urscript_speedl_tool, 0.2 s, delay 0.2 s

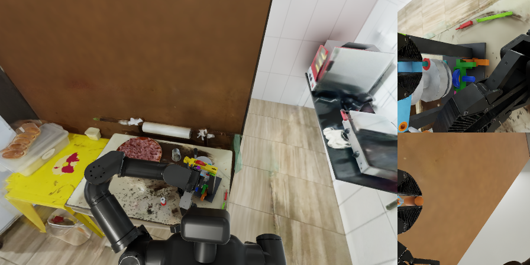R -75 932 481, -30 -56 78, 65 -71 -26, 13. L 23 920 507, 18 86 47, -93 -1 37, 14. Camera 1207, 1 73 68, 100 -2 0

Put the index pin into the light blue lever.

speedl(in_tool([0.000, 0.000, 0.000, 0.00, 0.00, 0.00]), a=5) # right
rq_move(255) # right
speedl(in_tool([-0.002, 0.002, 0.004, 0.00, 0.00, 0.00]), a=5) # left
rq_move(255) # left
